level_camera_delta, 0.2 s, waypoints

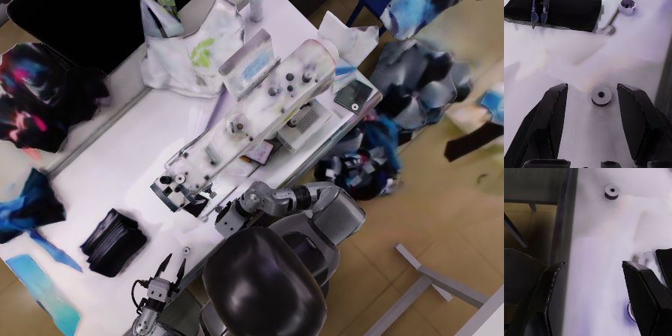R -81 725 -124, -55 60 -58, -72 1 69, 41. L -217 742 -218, 31 48 82, 93 2 -37, 37. Camera 792, 0 100 7, 100 0 0

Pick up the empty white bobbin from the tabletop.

R500500499501500499501 L504510494498498499501
